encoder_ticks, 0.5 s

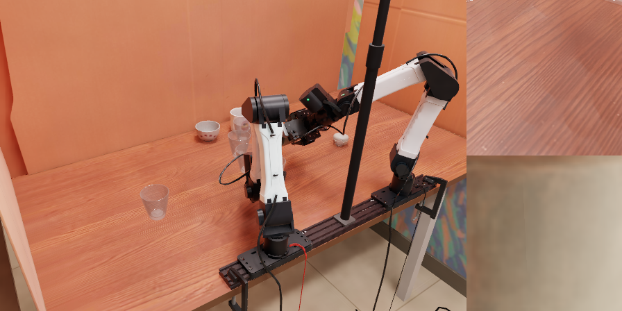R joints 42 78 45 -13 23 -63, 318 -54 150, 76 16 -63, 64 4 77, 66. L joints -21 114 13 77 33 15, 284 48 36, 54 -77 -34, -82 -57 0, 71. Camera -588 741 782, 73 -45 -52, -53 -85 0
2528,2935,2556,1903,2305,1335,66,1815,3348,2191,2925,2420,2215,71

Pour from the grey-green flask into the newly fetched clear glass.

2451,2913,2404,2117,2082,1470,60,1816,3352,2186,2921,2409,2218,65
